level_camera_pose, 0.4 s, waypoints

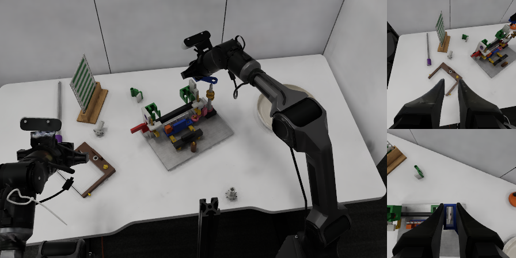R 9 846 796, -36 80 48, 84 5 55, 17. L -289 744 462, 2 69 72, 100 0 -3, 19. Camera 1039, 0 82 57, 100 0 0
R502711449464580548584505555017 L428686365502569572600500497019

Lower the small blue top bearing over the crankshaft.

R501711448463579549583505555000 L428686365503570572600500496018
